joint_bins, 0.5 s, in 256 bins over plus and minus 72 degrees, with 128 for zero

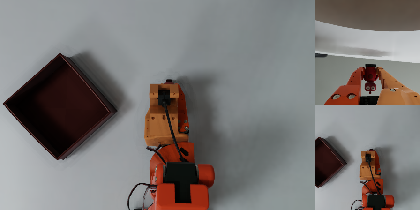R joints 0 30 78 -84 -82, 216 -4 24, 91 1 -40, -5 99 -9, 17. Camera 172 42 577, 4 -4 -100, 4 -100 4

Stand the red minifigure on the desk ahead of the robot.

128 146 120 118 128 31
